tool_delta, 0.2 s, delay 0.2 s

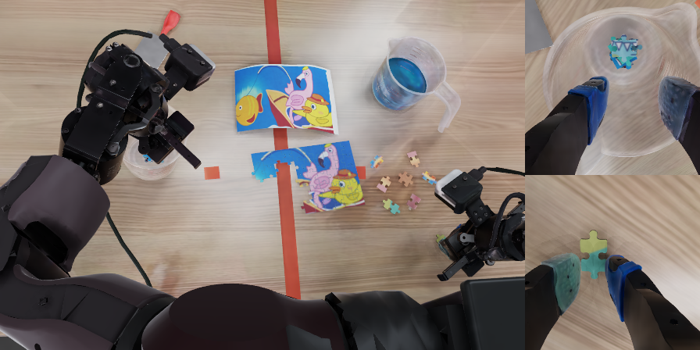R 415 840 201, -14 98 16, 78 1 63, 14. L -8 758 310, 15 98 16, 74 0 -68, 28. Camera 853, 16 93 32, 99 -17 0

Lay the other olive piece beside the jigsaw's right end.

R499501495499500500498 L499501458507516481540
